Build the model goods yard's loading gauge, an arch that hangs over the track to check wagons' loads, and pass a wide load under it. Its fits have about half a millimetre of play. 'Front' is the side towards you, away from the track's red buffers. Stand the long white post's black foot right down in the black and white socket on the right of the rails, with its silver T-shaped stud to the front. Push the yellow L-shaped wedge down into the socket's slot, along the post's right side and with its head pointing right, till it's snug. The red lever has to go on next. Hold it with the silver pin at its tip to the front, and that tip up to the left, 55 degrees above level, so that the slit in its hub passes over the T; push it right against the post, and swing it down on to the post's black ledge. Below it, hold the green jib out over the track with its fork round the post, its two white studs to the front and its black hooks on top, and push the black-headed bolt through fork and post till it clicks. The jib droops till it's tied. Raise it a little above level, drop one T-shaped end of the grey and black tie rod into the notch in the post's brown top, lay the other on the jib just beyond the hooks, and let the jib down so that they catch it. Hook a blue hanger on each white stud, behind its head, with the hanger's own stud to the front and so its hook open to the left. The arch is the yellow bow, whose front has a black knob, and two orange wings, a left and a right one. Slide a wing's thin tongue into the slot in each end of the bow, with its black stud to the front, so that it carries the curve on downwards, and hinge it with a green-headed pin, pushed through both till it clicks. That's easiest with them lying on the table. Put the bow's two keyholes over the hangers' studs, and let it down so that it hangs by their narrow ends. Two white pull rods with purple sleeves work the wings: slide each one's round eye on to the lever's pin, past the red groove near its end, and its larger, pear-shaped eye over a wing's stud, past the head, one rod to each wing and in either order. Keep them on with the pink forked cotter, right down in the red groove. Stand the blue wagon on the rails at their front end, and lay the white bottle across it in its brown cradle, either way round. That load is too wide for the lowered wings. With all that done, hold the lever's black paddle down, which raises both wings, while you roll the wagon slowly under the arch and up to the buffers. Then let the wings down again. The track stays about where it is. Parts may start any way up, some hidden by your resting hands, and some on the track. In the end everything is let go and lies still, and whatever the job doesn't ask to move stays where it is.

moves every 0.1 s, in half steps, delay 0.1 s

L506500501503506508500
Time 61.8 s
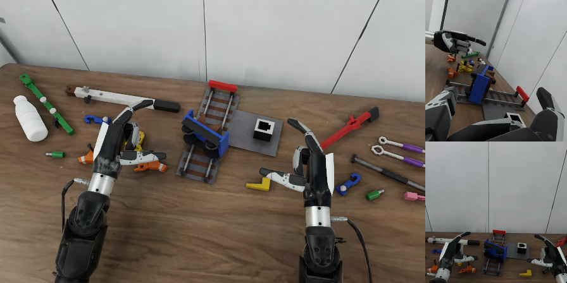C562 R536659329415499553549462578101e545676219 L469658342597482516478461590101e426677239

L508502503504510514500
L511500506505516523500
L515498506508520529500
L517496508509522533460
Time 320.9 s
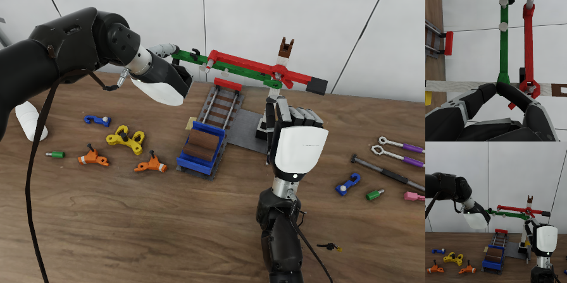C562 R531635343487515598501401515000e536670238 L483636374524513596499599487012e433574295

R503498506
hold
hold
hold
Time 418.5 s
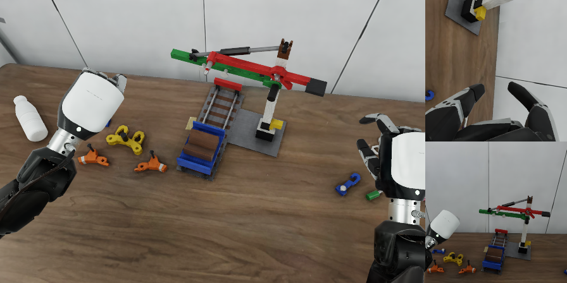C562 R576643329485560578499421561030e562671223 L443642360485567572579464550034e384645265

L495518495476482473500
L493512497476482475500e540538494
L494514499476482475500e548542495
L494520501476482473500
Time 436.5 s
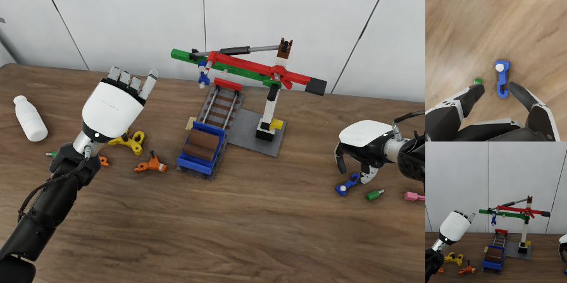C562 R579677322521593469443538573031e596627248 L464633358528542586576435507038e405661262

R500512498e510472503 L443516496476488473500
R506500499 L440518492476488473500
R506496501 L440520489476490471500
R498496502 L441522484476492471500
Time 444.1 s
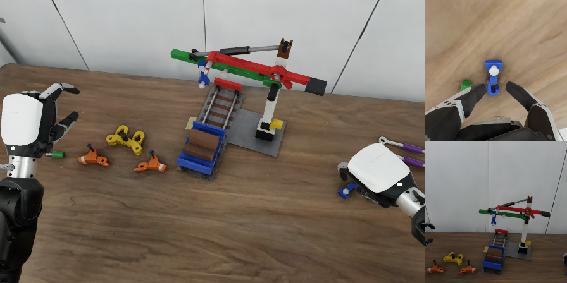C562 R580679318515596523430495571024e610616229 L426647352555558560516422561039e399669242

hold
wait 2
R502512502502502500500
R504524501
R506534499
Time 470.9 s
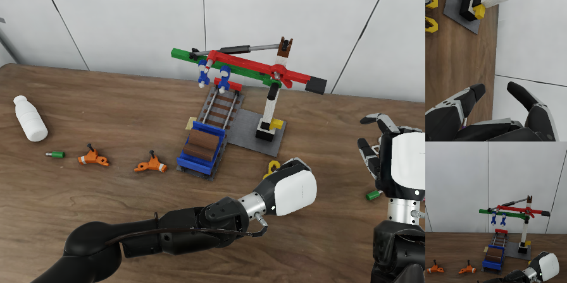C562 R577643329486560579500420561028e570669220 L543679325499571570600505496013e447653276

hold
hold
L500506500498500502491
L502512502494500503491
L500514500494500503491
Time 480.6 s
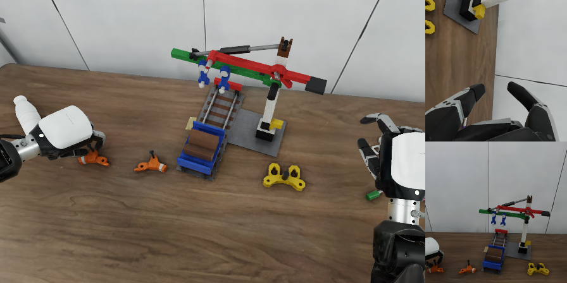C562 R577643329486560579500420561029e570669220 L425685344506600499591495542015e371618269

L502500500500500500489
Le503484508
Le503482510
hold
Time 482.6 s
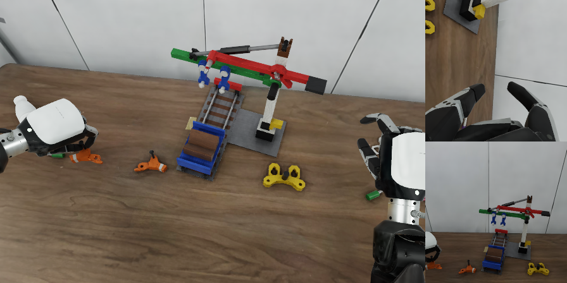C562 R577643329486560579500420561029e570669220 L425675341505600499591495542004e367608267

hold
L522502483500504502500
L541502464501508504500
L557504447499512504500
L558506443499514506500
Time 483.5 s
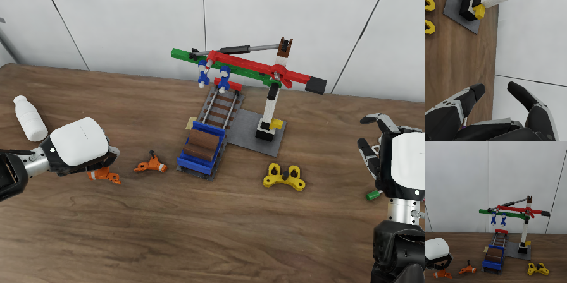C562 R577643329486560579500420561029e570669220 L439675328501600500594499534004e367608267

L566504452500512502500
L573506459502512502500
L572506465502512502500
L577506473502512502500e532544524
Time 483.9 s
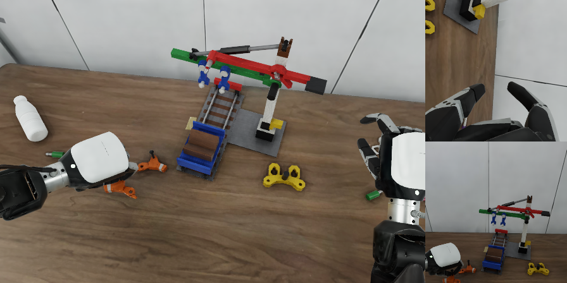C562 R577643329486560579500420561029e570669220 L452675319499600502596501527004e371611270

L580506482504510501500e538554525
L583506486504508497500
L582508482502508498500
L583504486502506500500
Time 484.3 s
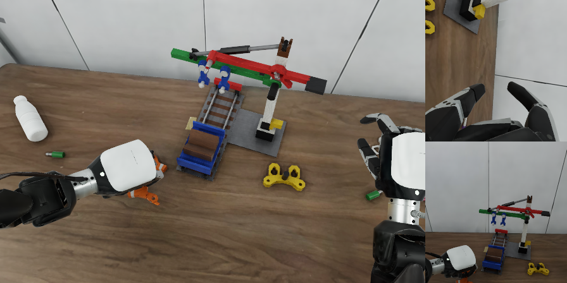C562 R577643329486560579500420561029e570669220 L464676317498600504597501523004e377618275

L583502486504506499500e555562520
L585496488504504497500e559570514
L588496483501500494500
L584498480
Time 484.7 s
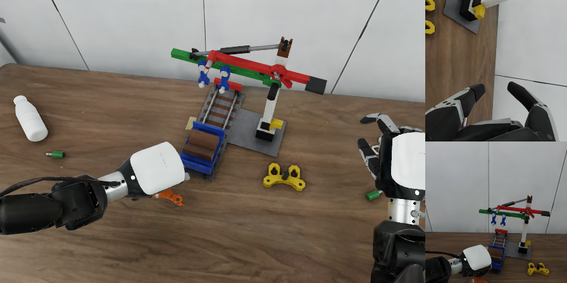C562 R577643329486560579500420561029e570669220 L480676316497600508597501523004e389628280

L585494484501498496500
L583490490501496496500e578566505
L581486490501496494500e576570495
L579496503497492490500
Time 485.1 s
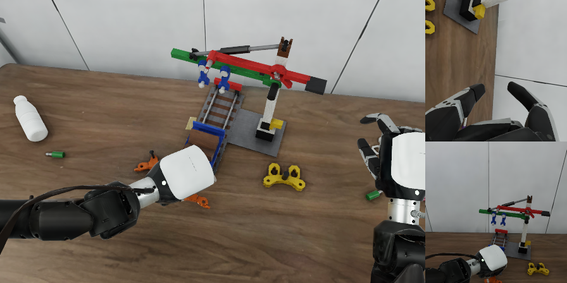C562 R577643329486560579500420561029e570669220 L492674315499600509597499525004e400635283

L574508520493488493500
L556508524495488497500
L550506535497490496500e565544487
L549506547497490494500e564546483
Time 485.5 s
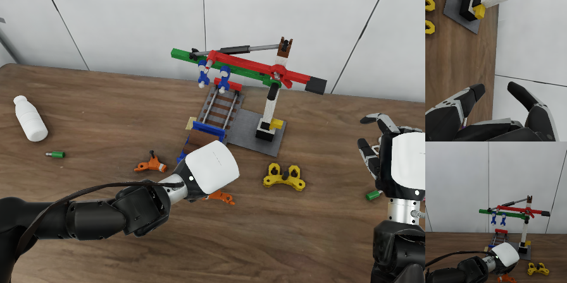C562 R577643329486560579500420561029e570669220 L504675318502600506595496531004e413642283

L547514546491488493500
L528516526493492497500
L523516519496494499500e540530482
L523516519496494499500e541536476
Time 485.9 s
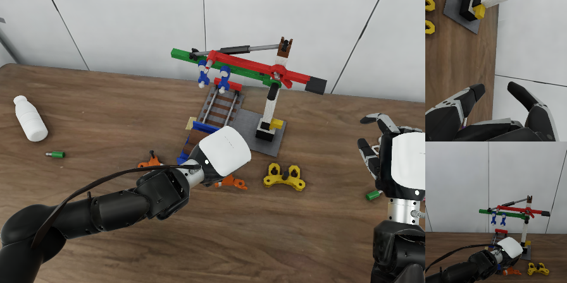C562 R577643329486560579500420561029e570669220 L511676326504600505592494538004e423648281

L524520515493494497500
L518522512494496499500
L514518510
L511508506e525524480
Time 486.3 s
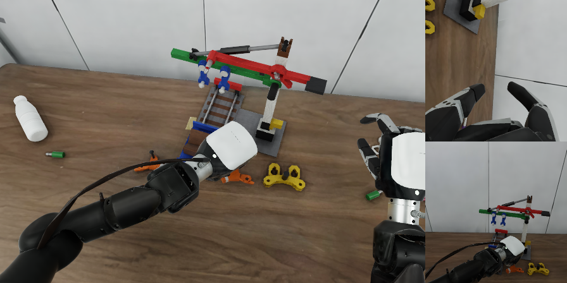C562 R577643329486560579500420561029e570669220 L513679329505600501591495541004e428651279

L510508501e525530474
L512514496495498497500
L510522497
L508522499
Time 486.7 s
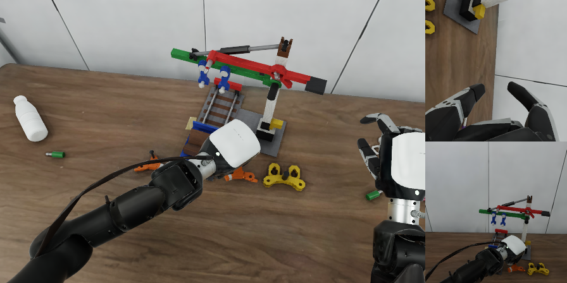C562 R577643329486560579500420561029e570669220 L515680330506600501591494541004e432654276

L508514499
L506510497e514514486
L504506497e512512488
L503506495
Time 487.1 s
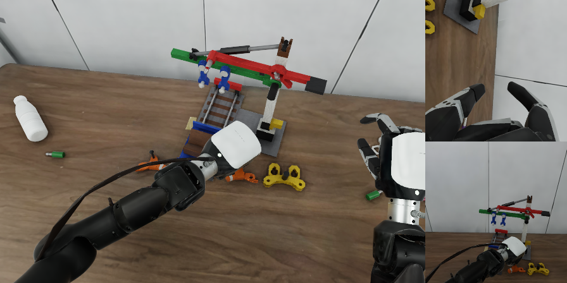C562 R577643329486560579500420561029e570669220 L516681331507600501591493541004e433656275

L501506496
L502504498
L502504498
hold
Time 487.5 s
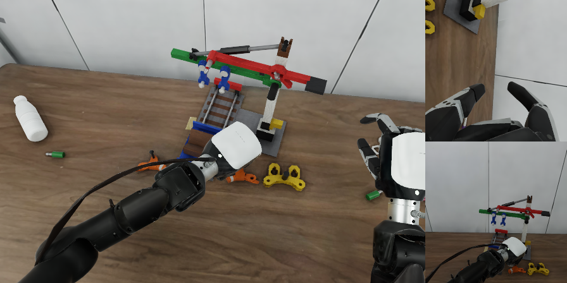C562 R577643329486560579500420561029e570669220 L516682330507600501591493541004e434656274

hold
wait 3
L500506500
L500510498498498498500
L500514498
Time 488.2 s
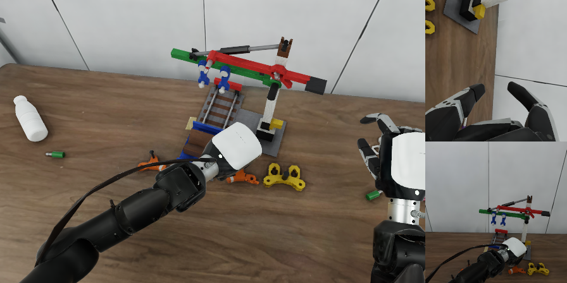C562 R577643329486560579500420561029e570669220 L516683330506600501591494542004e434657274

L502516498
L502512498
L502510498e508512487
L502508500e508512487
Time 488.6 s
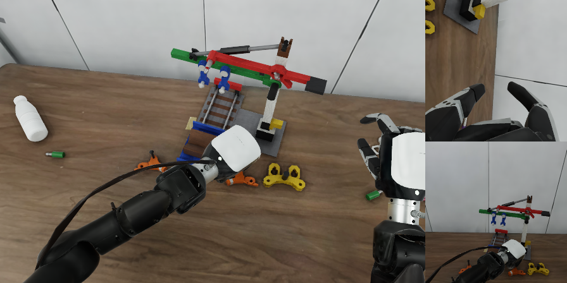C562 R577643329486560579500420561029e570669220 L516685330506600500590494542004e434658273

L502508498
L500510498
L500512500
L500514498
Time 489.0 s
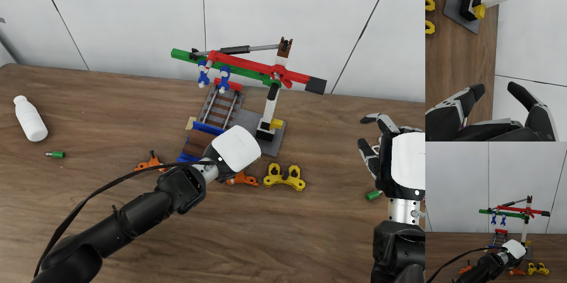C562 R577643329486560579500420561029e570669220 L517685330508600501590492542004e435659271

L500500500
L500500500500500500500
hold
hold
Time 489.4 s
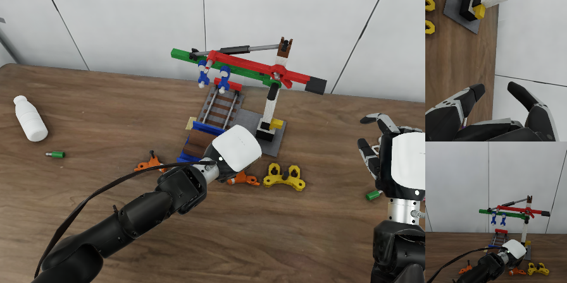C562 R577643329486560579500420561029e570669220 L517685331508600501590493543004e436659271

hold
L502500498496500501500
L505498495494500499500
L509498495
L512498496496500499500
L514500496
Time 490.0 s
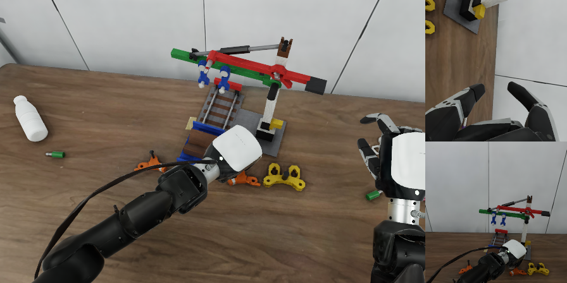C562 R577643329486560579500420561029e570669220 L518686330508600499590493543004e436659271

L516498498
L514500498
L512500498
L510502501
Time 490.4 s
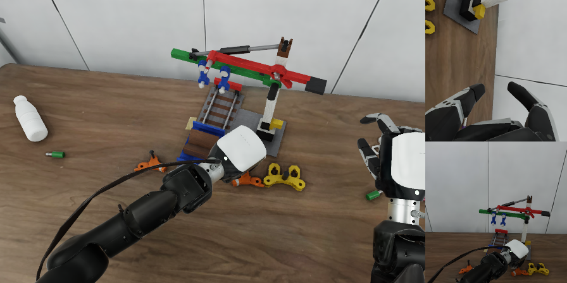C562 R577643329486560579500420561029e570669220 L520686330508600498590493543004e438659272

L510502501
L508502499
L508500499
L508500501
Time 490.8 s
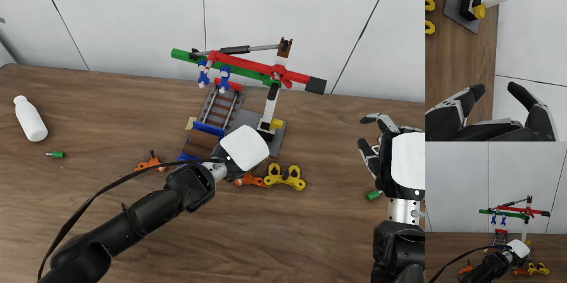C562 R577643329486560579500420561029e570669220 L521686330508600497590494543004e439658272

L508500501
L506500499
hold
hold
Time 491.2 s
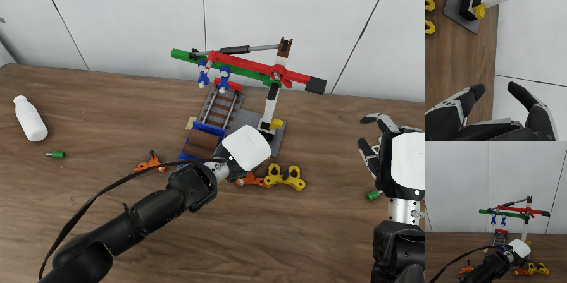C562 R577643329486560579500420561029e570669220 L522686330508600497590494543004e440658272

hold
hold
L502500502
L504498501
L508498501
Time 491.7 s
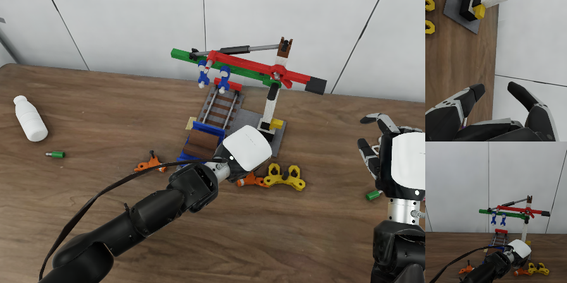C562 R577643329486560579500420561029e570669220 L523686330508600497590494543004e441658272

L510498501
L512500500
L510500501500498498500
L510500501
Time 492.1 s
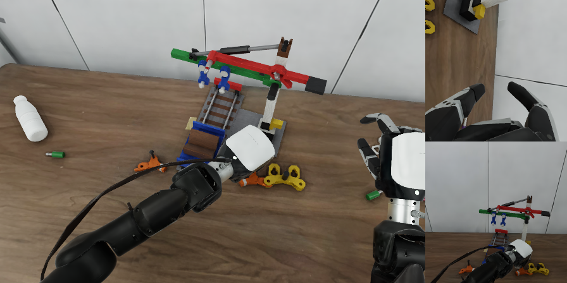C562 R577643329486560579500420561029e570669220 L524686330508600497590494543004e442657272

L510498503
L510498503
L508498501
L504498501
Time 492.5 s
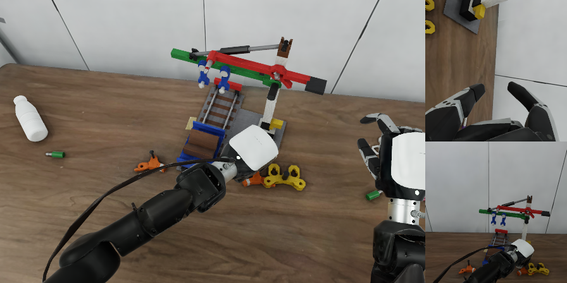C562 R577643329486560579500420561029e570669220 L526686330509600497590493543004e444657272

Le509504493
Le507504493
hold
hold
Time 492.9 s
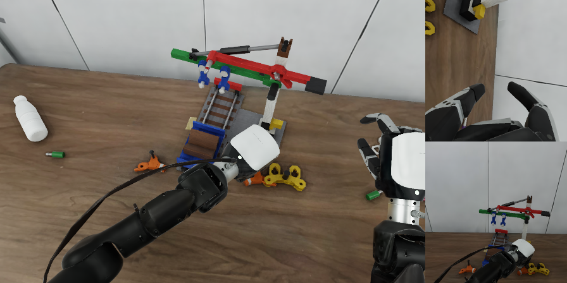C562 R577643329486560579500420561029e570669220 L527685330509600497590493544004e445657271

hold
R500510498495498493500 L500498500498500500527
R497520496490498485500 L500500500498500500527
R497530492484498476500 L502498500500500500515
